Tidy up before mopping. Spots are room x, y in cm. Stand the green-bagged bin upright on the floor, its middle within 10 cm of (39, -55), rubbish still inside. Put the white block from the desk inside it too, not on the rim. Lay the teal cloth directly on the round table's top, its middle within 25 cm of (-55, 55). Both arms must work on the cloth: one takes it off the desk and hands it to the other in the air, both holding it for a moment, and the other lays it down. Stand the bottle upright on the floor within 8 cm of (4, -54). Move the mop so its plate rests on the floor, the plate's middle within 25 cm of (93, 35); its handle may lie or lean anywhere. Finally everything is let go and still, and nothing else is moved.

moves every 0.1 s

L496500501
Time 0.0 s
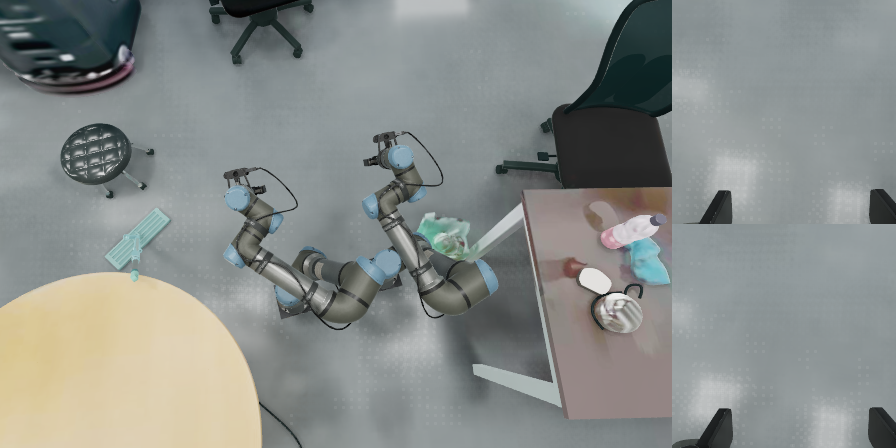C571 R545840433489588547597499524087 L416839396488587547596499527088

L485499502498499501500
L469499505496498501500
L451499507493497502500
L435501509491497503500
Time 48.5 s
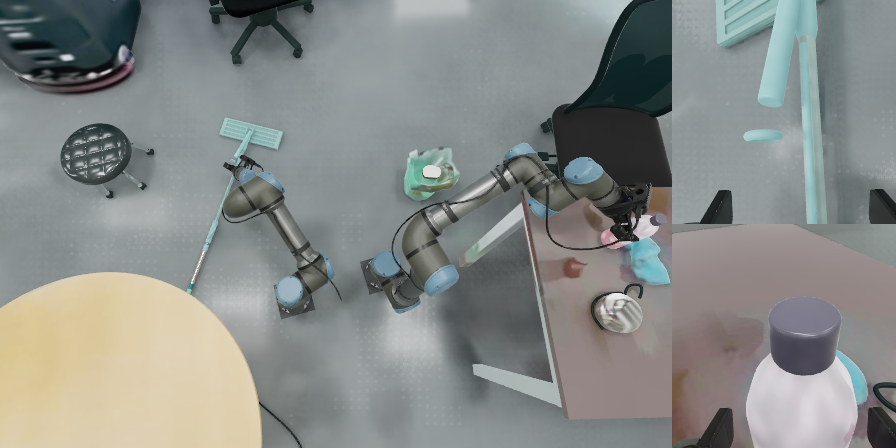C571 R726764335579549464459499409079 L361971488458573553578560479087

R501501499500500500460
R500501500500500500460
R500501500500500500460
R500501500500500500460
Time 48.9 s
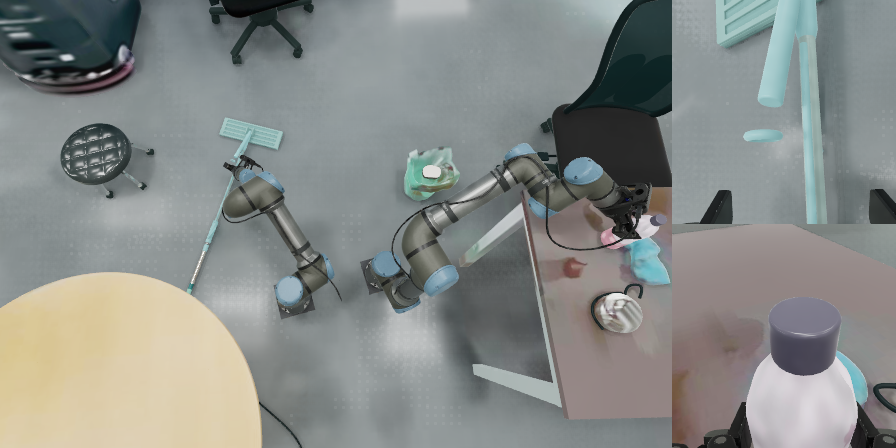C571 R726764335579549464459500409063 L361971488458573553578560479087

R500501500500500501460
hold
hold
hold
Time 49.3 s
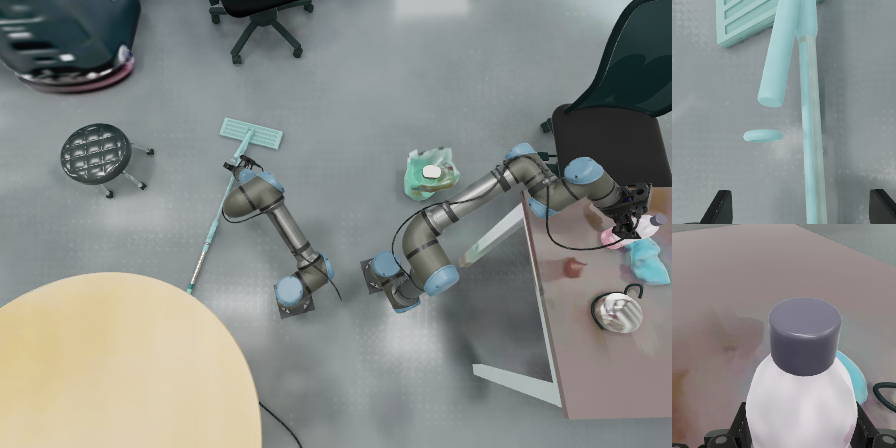C571 R726764335579550464459499409062 L361971488458573553578560479087

hold
R498495500
R496489500
R494484500
R494483500
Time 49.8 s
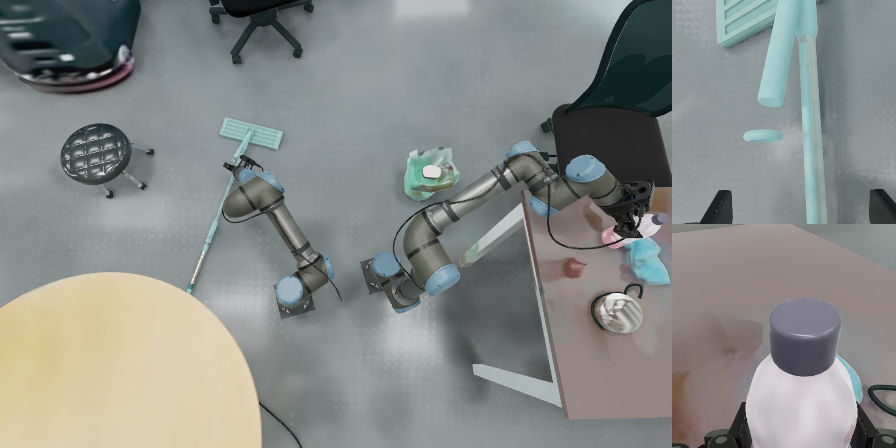C571 R725761335579550464459499409062 L361971488458573553578560479087

R494484500
R494484501
R494485501
R496490501
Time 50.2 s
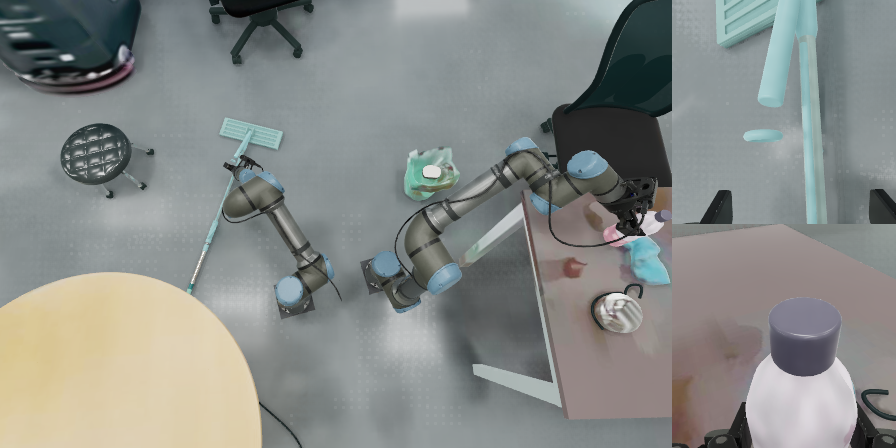C571 R723755335579550464459499409062 L361971488458573553578560479087

R499495500
hold
hold
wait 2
R498496513502499498490
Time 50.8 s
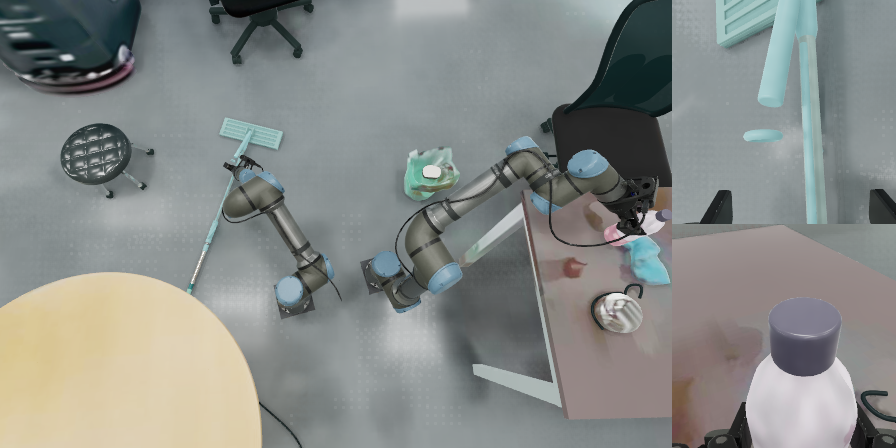C571 R723755335579550464459499409062 L361971488458573553578560479087

R493489546508497493490
R483480588517494488490
R471473617524491485490
R461472621527490486490
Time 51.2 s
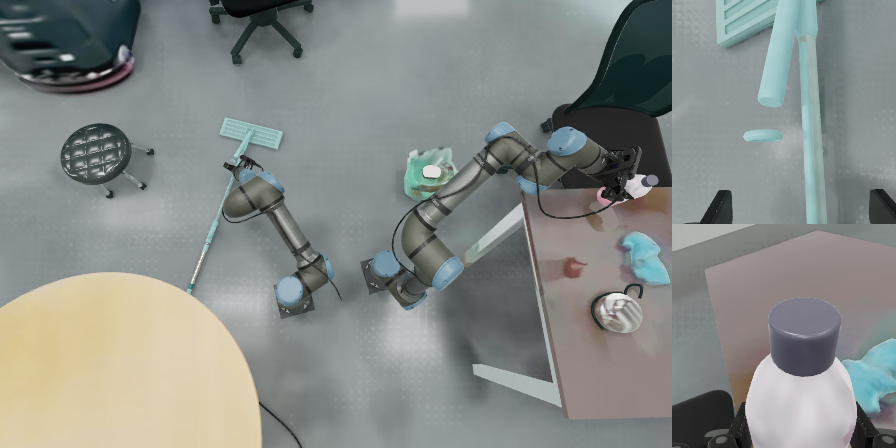C571 R715748367587545481468525409062 L361971488458573553578560479087

R459476603525491489490
R469484568517494494490
R484492531508497498490
R496497507
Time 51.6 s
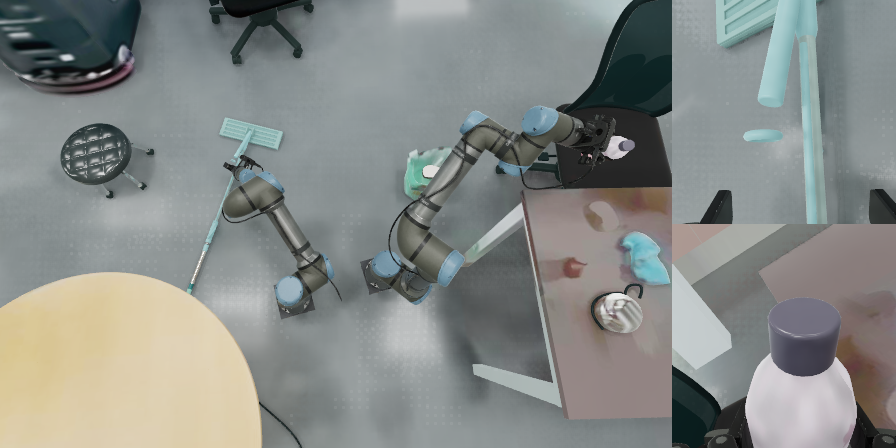C571 R705742390591541496477544413062 L361971488458573553578560479087

hold
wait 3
R500505503
R500520512501500503490
R499543526501500506490
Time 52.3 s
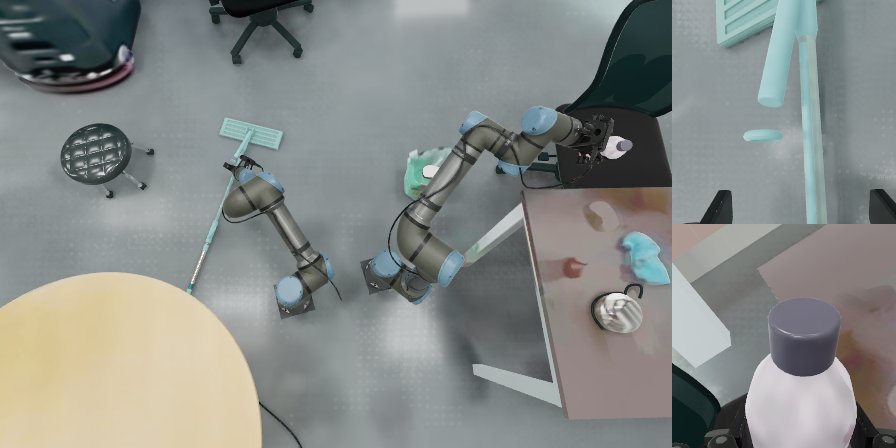C571 R705747392590543496475544414062 L361971488458573553578560479087

R497566539501500510490
R492587548500500512490
R485604550500501514490
R476620549499503515490
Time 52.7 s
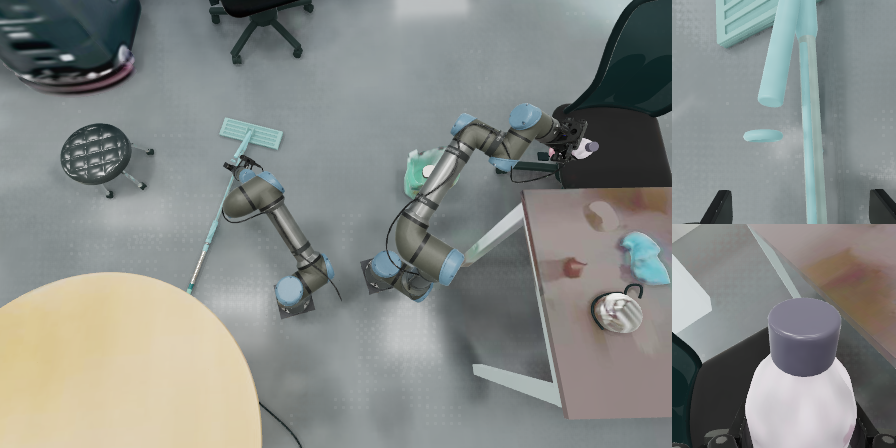C571 R702774407584554496470540414062 L361971488458573553578560479087

R467631543497505516490
R457639535496506516490
R448642522494507515490
R442639508493508513490
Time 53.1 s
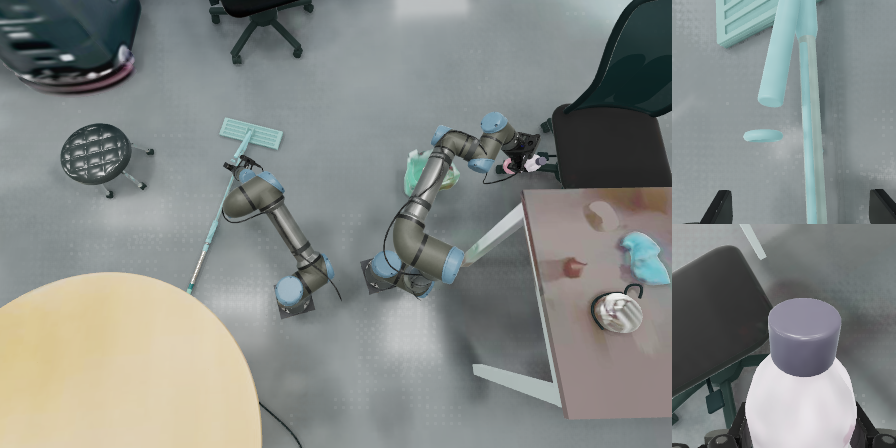C571 R685830420569571485455526415062 L361971488458573553578560479087

R439632493491509511490
R439623480491510509490
R442610470490510506490
R447595463490509504490
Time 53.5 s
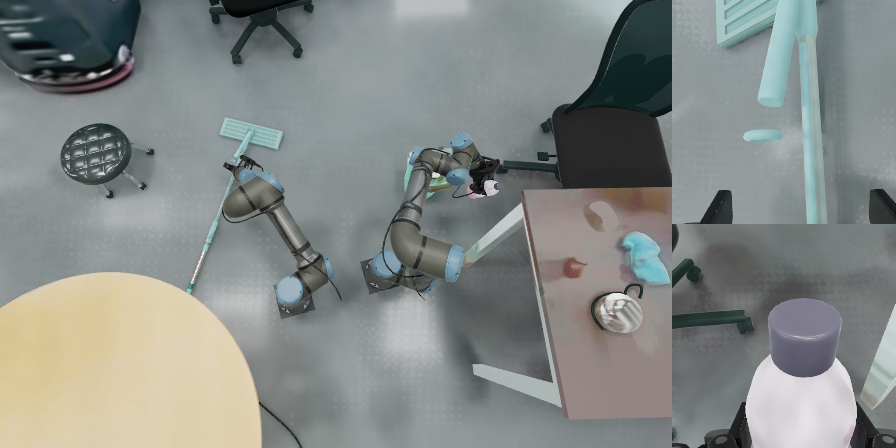C571 R663874412559574468442511419062 L361971488458573553578560479087

R454578461491508502490
R462562462492506501490
R473544469494505500490
R483526479496503500490
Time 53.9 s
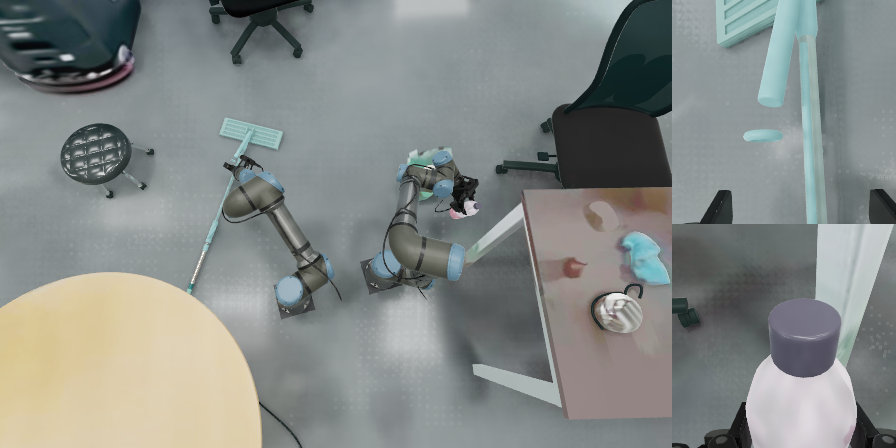C571 R651896399555571457436502423062 L361971488458573553578560479087

R493510491
R498502497
R500500499
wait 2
R495516502499500499490
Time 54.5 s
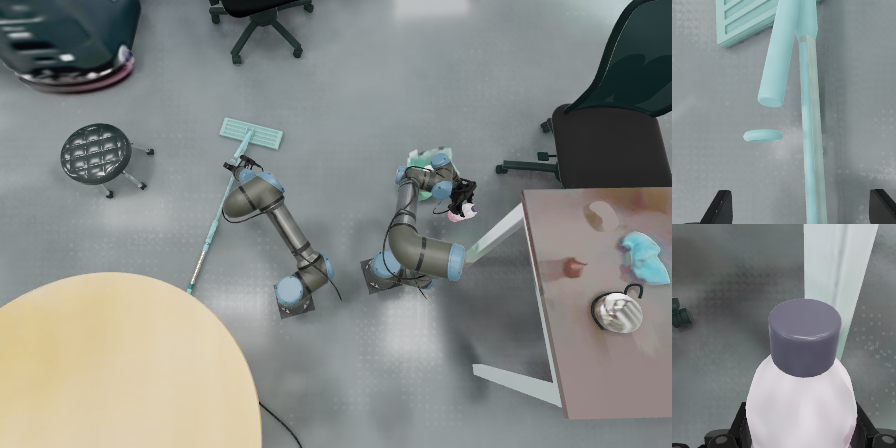C571 R650898398555571456435502424062 L361971488458573553578560479087

R483554504495502498490
R467599499491504495490
R456623481487506492490
R455617459487505489490
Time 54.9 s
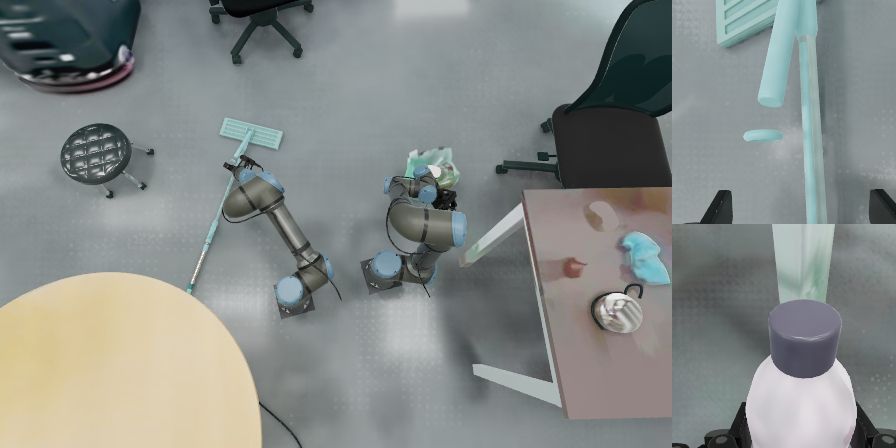C571 R638931394557561445432499427062 L361971488458573553578560479087

R463591448488504488490
R478554457492502490490
R491523478496501495490
R498505494
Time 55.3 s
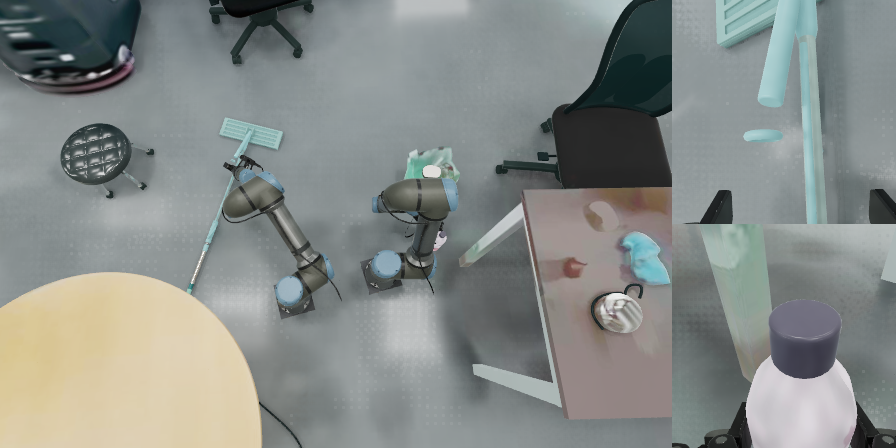C571 R631950381561550439430500429062 L361971488458573553578560479087

hold
hold
hold
R500506500
R500512500
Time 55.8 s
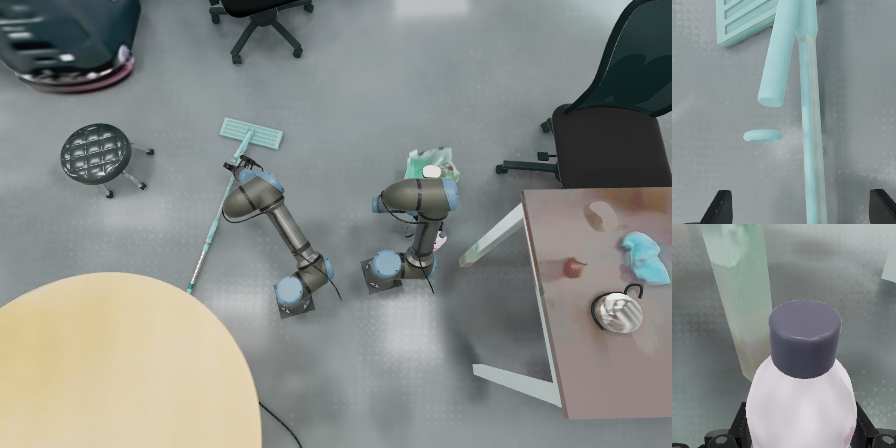C571 R631951381561550439430500429062 L361971488458573553578560479087

R500517500
R499517499
R499517499
R499517499
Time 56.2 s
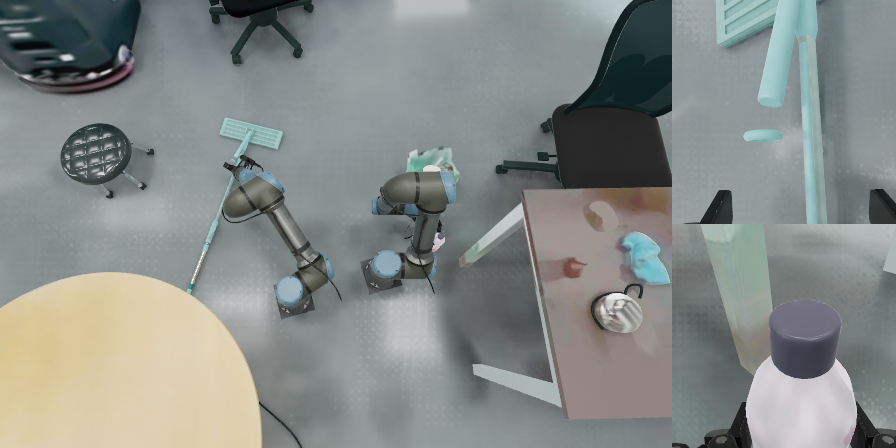C571 R631957381561550439430500429062 L361971488458573553578560479087

R500511500
R500505500501499500525
R500500501501499500525
R500500500500499500525
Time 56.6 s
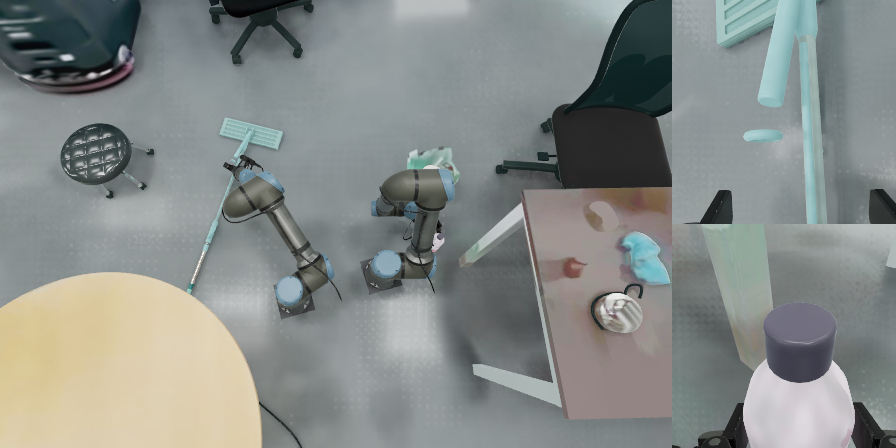C571 R631959381562550440430500429067 L361971488458573553578560479087

R500500500500500500520
R500500501500500500508
hold
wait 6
R497496503
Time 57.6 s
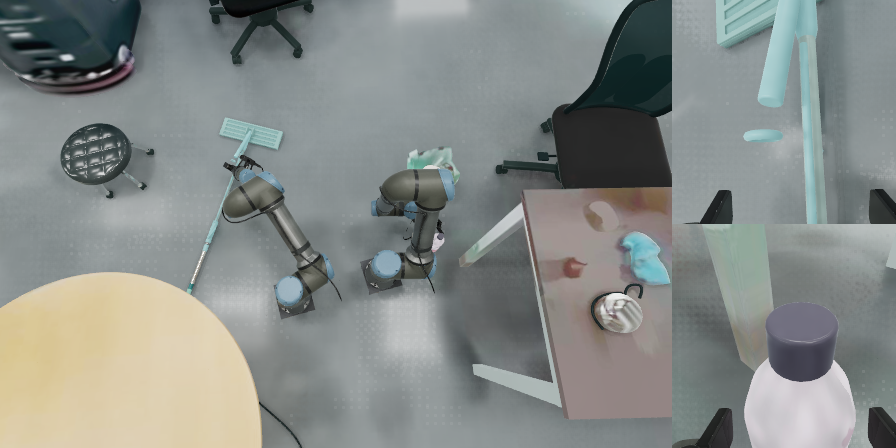C571 R631959381562550439430500428087 L361971488458573553578560479087

R494493507
R491490510
R491490510
R492492507
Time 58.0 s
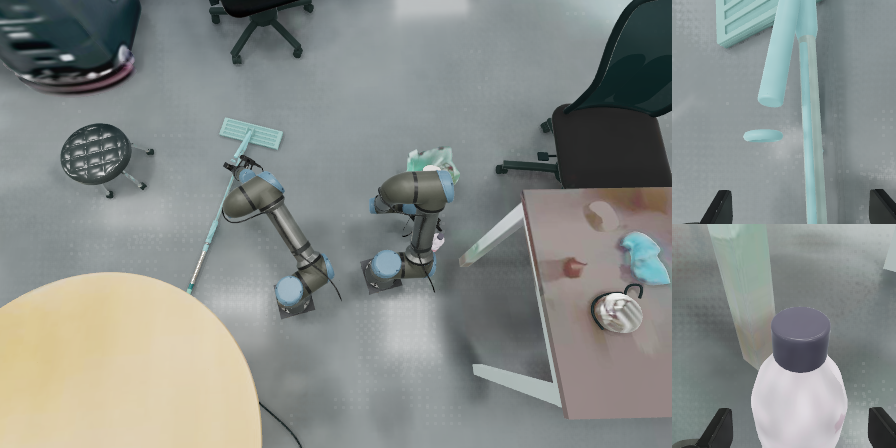C571 R628956384562550439430500428087 L361971488458573553578560479087

R493492507
R492492508
R491490510
R490490509
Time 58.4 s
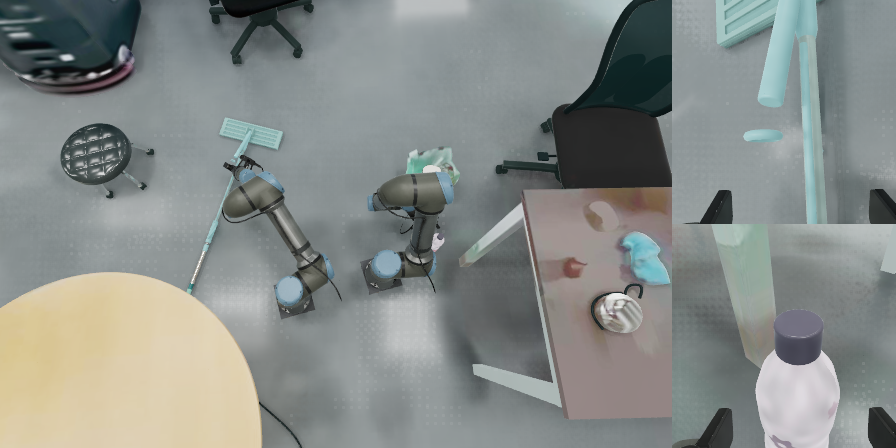C571 R625953386562550439430500428087 L361971488458573553578560479087

R493492507
R496496504
hold
hold
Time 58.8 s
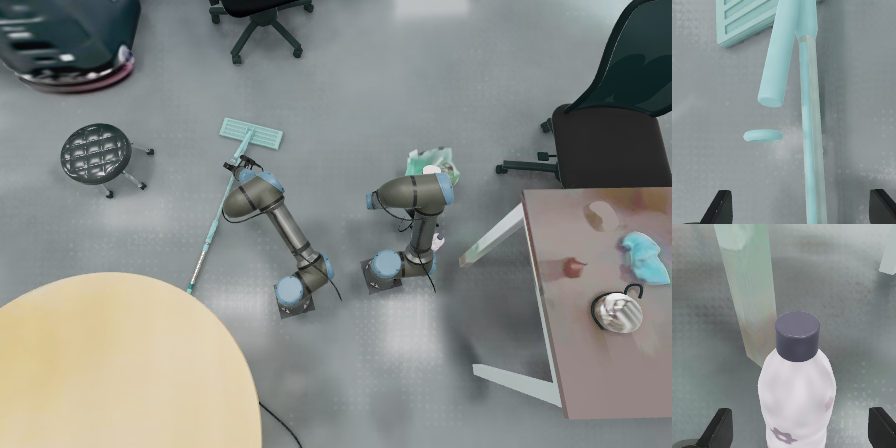C571 R624951388562550440430500428087 L361971488458573553578560479087

hold
R500496503501501501500
R500486513502502505500
R500470526505504511500
R502450536508504516500
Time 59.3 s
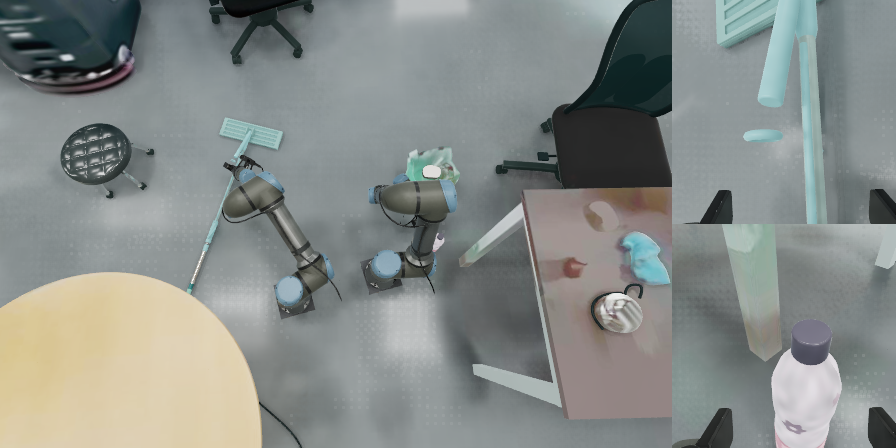C571 R623944394555557440428496431087 L361971488458573553578560479087

R506428537511504519500
R510408532513502521500
R513392520515501521500
R513384505517499519500
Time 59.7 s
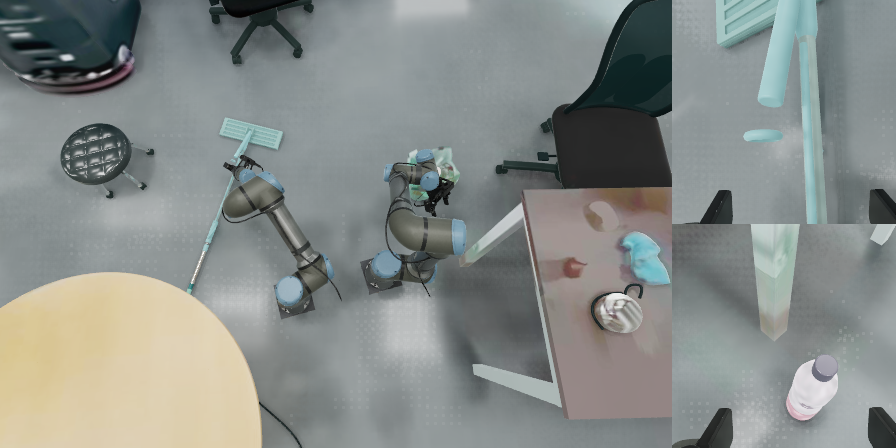C571 R626911405536579450428488431087 L361971488458573553578560479087

R510386490517497515500
R506398479516496512500
R502419476513496508500
R501448481509497505500
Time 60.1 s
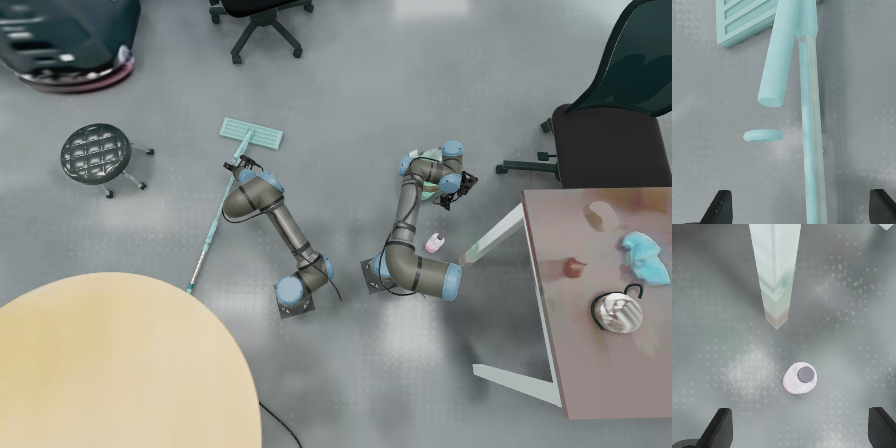C571 R628876398525591467433491426087 L361971488458573553578560479087

R500477491504499502500
R500494497
R500500500
hold
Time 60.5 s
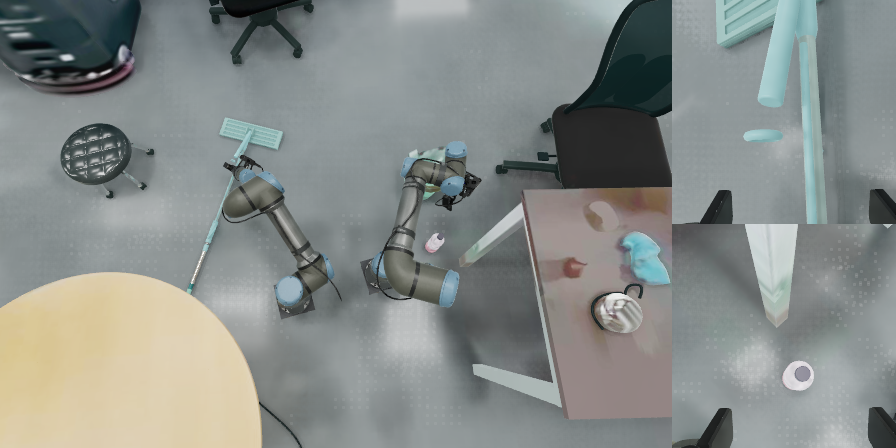C571 R628872397524592469434492426087 L361971488458573553578560479087

hold
R502495503501499500500
R507480510505496500500
R515457520510492500500
R522433527515488499500
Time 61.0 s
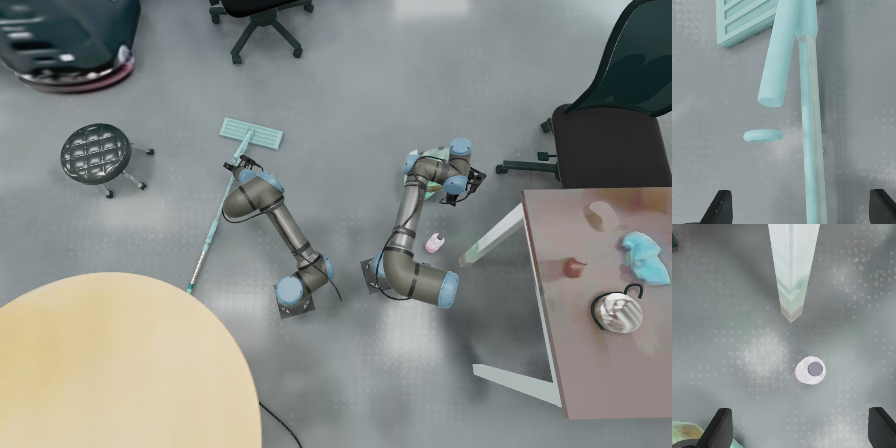C571 R631866400525594475437496422087 L361971488458573553578560479087

R527412528518484497500
R530395524520481494500
R530382516521480490500
R527375505520480487500
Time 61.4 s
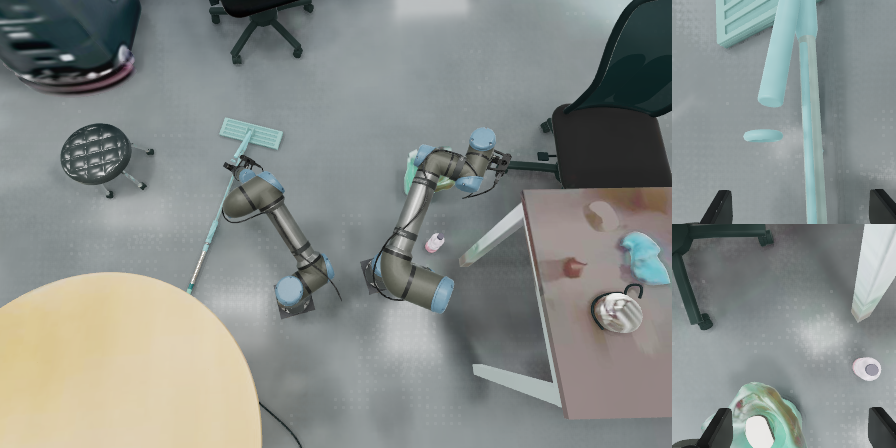C571 R642824410535593509459523412087 L361971488458573553578560479087

R522375495519481484500
R517384486516483483500
R511399482513487484500
R506421481509490487500
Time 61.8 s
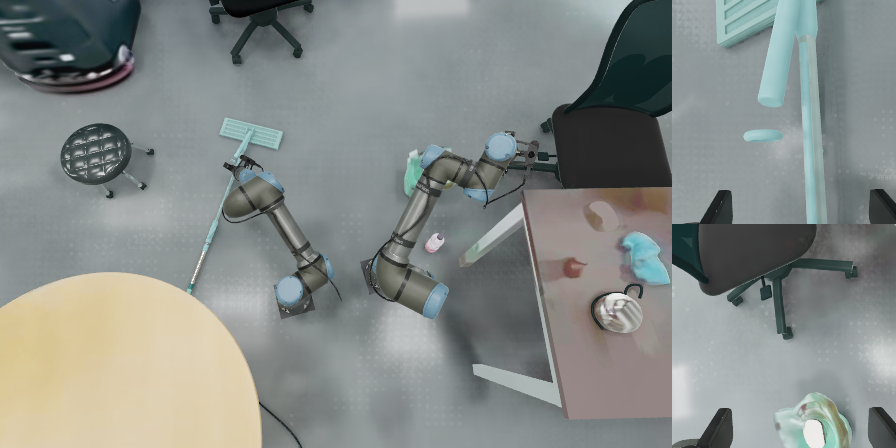C571 R648783406547581535484547413087 L361971488458573553578560479087

R503450486505494491500
R501479493502497496500
R500495498
hold
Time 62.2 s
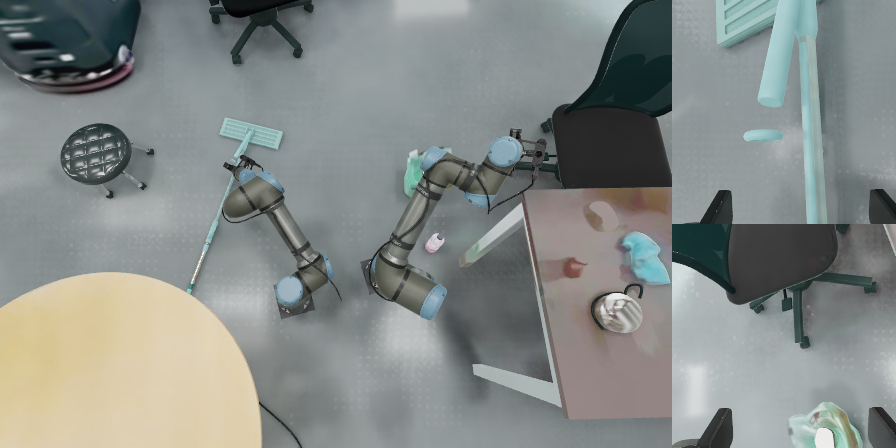C571 R648774403550577539490550414087 L361971488458573553578560479087

hold
hold
R507499498499501498500
R524497491496502496500
R549496478492504493500
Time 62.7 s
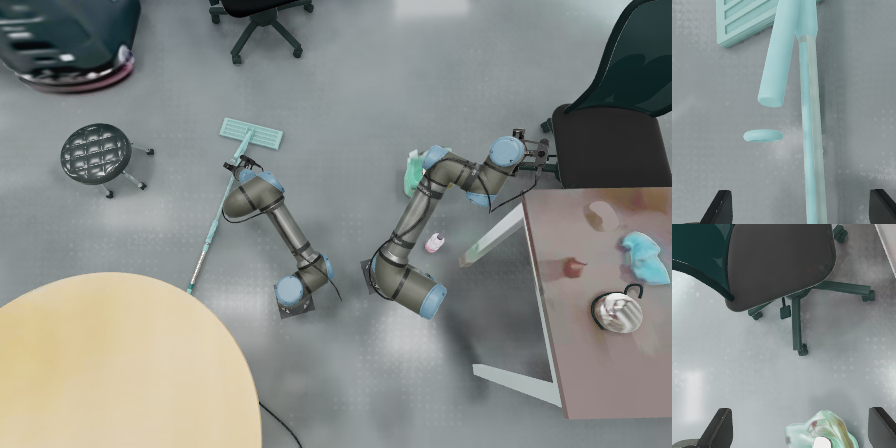C571 R654774401553576536491548413087 L361971488458573553578560479087

R572496463487506491500
R588498446483508490500
R596500429480509491500
R598502412478510492500
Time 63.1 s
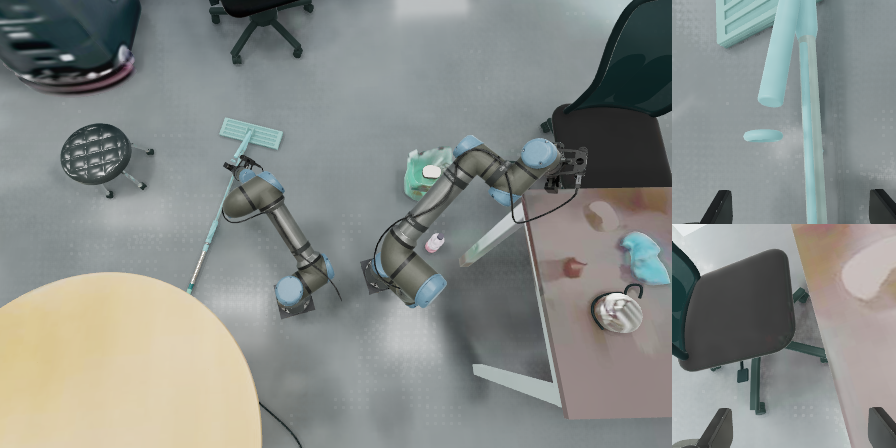C571 R686773381565574515487530406087 L361971488458573553578560479087

R592505401477510494500
R580507396478509497500
R564508402481508500500
R547508417485506501500
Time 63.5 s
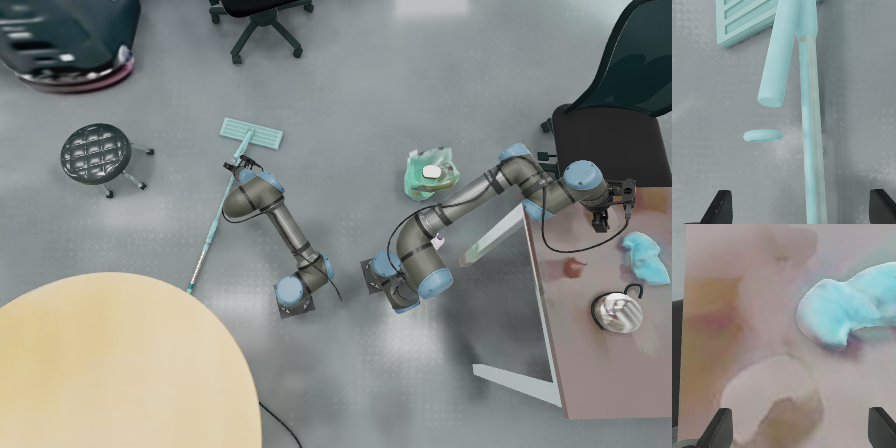C571 R715775346569572488477506403087 L361971488458573553578560479087

R528506446490504501500
R512504475495502500500
R503501494
hold
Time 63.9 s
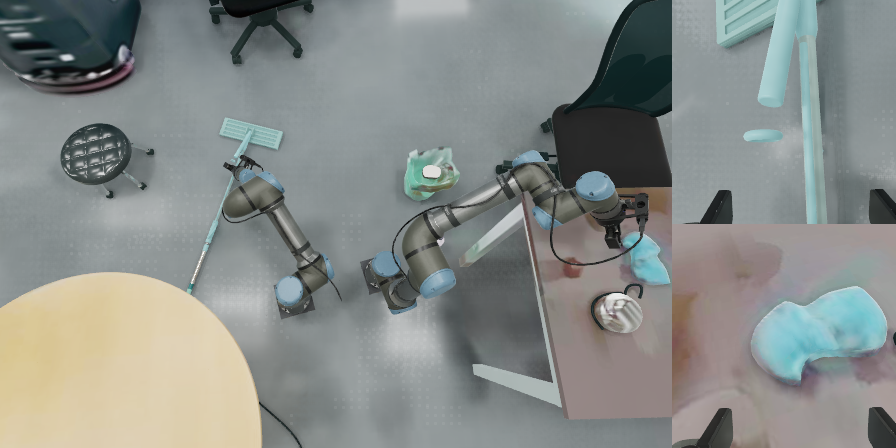C571 R720776336568571481474499403087 L361971488458573553578560479087

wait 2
R504505499
R508509498
R511512496
R512513496501500501500
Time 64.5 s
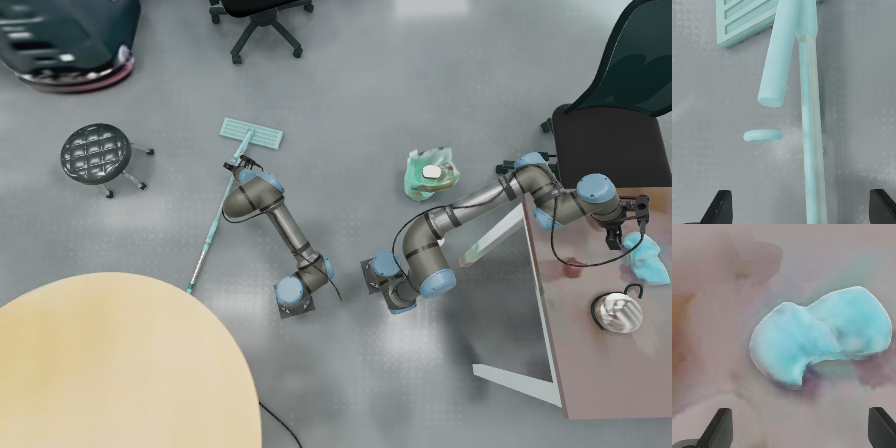C571 R722778335569570481474500403087 L361971488458573553578560479087

R513513496
R513513496
R512512496
R509510497
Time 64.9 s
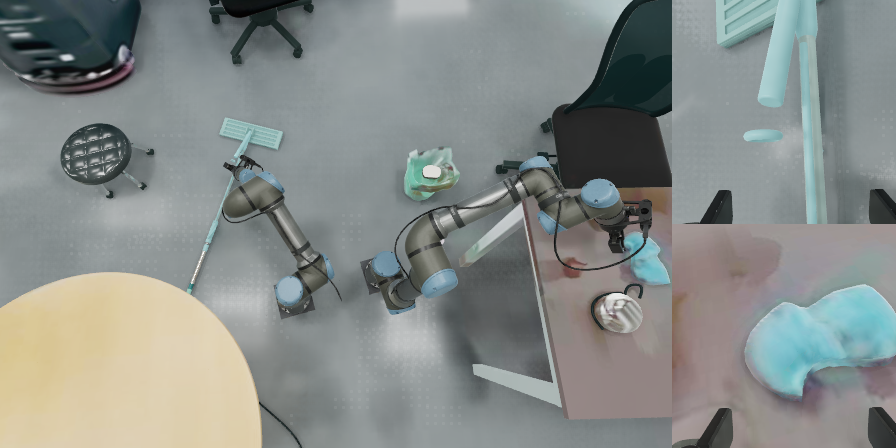C571 R726782334568571482474500403087 L361971488458573553578560479087

R509510498
R510511497
R512514496
R513515496
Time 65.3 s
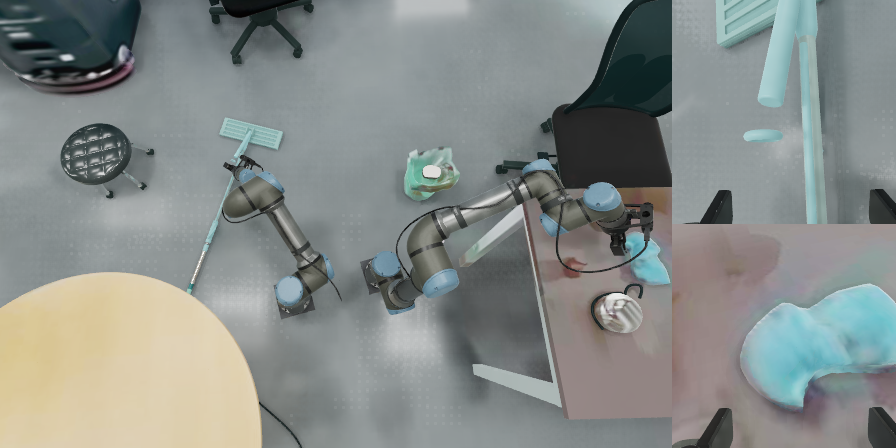C571 R730786333568571482474500403087 L361971488458573553578560479087

R513514497
R512514497
R512513497
R508510498
